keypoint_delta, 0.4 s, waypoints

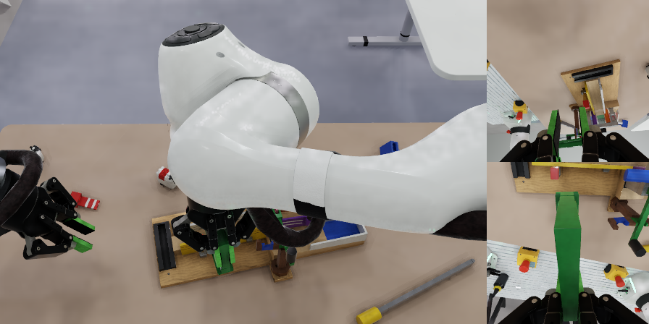R -29 636 326, 7 96 -25, 96 0 28, 15. L -259 673 376, 54 84 3, -5 0 100, 28. Camera 836, 0 79 62, 100 0 0

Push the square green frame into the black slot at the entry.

R416596464510501504482501493 L500500500500500496500500505
